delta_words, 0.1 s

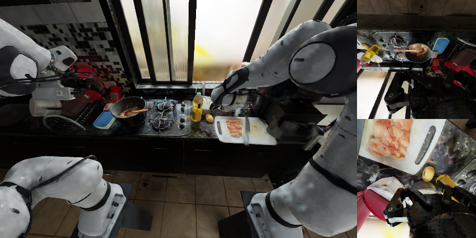R 262 604 673, -9 96 26, -94 0 -35, 76. L -420 304 488, 5 86 51, -100 3 4, 87. Camera 717, -3 71 70, 100 4 0

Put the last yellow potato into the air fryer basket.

R left 31 down 22 near 5 tipnear 3 ccw 2 tipright 1 open 1 L open 1
